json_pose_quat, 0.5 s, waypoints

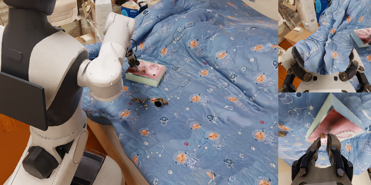R 552 -118 95, 22 -29 -93, 83 56 2, 15. L 456 230 216, 95 -17 -25, -17 -99 3, 126. Camera -601 -613 1041, 68 28 -67, 38 -93 0
{"right": {"position": [0.552, -0.118, 0.095], "rotation": [0.169, 0.465, 0.865, -0.079], "gripper": 0.015}, "left": {"position": [0.456, 0.230, 0.216], "rotation": [0.063, 0.788, -0.057, 0.610], "gripper": 0.126}}

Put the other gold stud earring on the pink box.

{"right": {"position": [0.459, -0.132, 0.086], "rotation": [0.034, 0.626, 0.779, -0.013], "gripper": 0.020}}
